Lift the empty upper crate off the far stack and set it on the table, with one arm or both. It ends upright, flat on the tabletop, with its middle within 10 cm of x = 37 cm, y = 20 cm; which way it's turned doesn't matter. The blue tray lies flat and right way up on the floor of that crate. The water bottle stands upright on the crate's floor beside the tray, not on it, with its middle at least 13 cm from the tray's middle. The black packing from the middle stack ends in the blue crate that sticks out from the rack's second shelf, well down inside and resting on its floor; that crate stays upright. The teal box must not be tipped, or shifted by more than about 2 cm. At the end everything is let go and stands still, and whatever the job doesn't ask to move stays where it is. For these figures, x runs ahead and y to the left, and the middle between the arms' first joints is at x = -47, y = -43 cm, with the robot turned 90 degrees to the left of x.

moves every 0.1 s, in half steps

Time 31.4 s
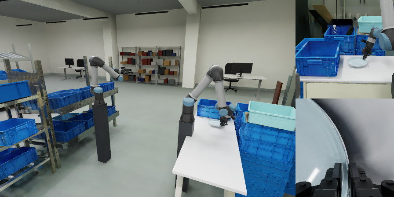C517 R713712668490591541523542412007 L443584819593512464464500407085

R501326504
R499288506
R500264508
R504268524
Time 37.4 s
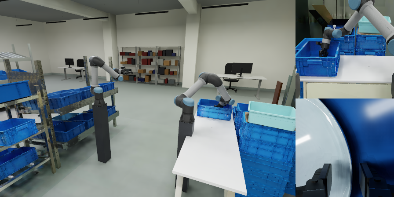C517 R733713764469589532563545437027 L443584819593512464464500407085

R520436487
R529394485
R538360480
R552326475499502496500
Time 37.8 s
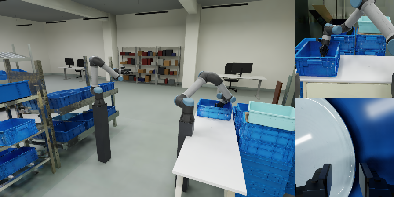C517 R735703762468589532563545436027 L443584819593512464464500407085

R561302471499506494500
R577292461495514489507
R589288452494522485507
R608294437490534478516
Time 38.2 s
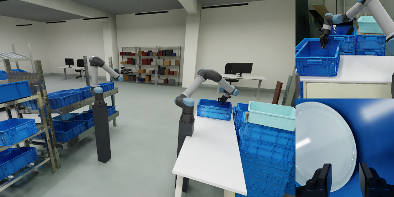C517 R744680758473591532561542433029 L443584819593512464464500407085

R621302423489544472516
R637310411488554466520
R645318403485560463518
R656334397484562461518
